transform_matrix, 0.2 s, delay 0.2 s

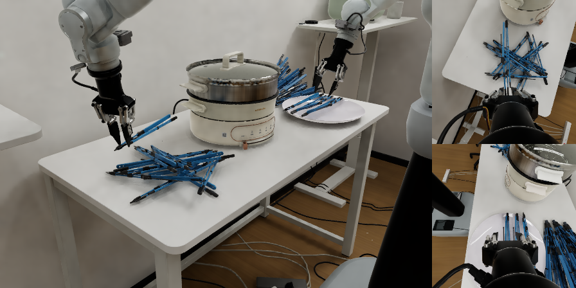R 470 -307 101, 11 42 -90, 99 -3 10, 55. L 559 484 133, 7 -19 -98, -93 -37 1, 23. Camera -132 948 483, 61 -69 -40, -75 -66 0
right matrix: -0.011 0.994 0.105 0.470 0.908 -0.034 0.417 -0.307 0.418 0.100 -0.903 0.101; gripper: 0.055
left matrix: 0.363 -0.929 0.071 0.559 -0.908 -0.370 -0.195 0.484 0.207 0.007 -0.978 0.133; gripper: 0.023

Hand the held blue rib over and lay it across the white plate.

right matrix: -0.016 0.994 0.112 0.464 0.913 -0.031 0.407 -0.278 0.407 0.108 -0.907 0.124
left matrix: 0.326 -0.941 0.095 0.513 -0.915 -0.339 -0.220 0.500 0.239 -0.015 -0.971 0.179; gripper: 0.000
